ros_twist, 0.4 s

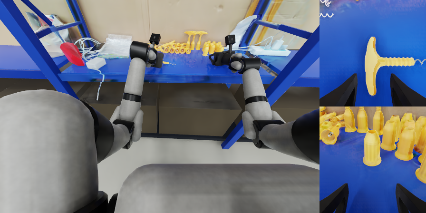R 754 -265 22, 93 29 -21, 30 -96 1, 53. L 683 71 19, 81 -32 -50, -37 -93 0, 37. Base. Camera 64 62 288, 71 0 -71, 0 -100 0

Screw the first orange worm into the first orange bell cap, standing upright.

right_twist: {linear: {x: 0.065, y: 0.047, z: 0.012}, angular: {x: 0.00, y: 0.02, z: -0.40}}
right_gripper: {position: 0.054}
left_twist: {linear: {x: 0.000, y: 0.000, z: 0.000}, angular: {x: 0.00, y: 0.00, z: 0.00}}
left_gripper: {position: 0.037}
cmd_vel: {linear: {x: 0.000, y: 0.000}, angular: {z: 0.001}}
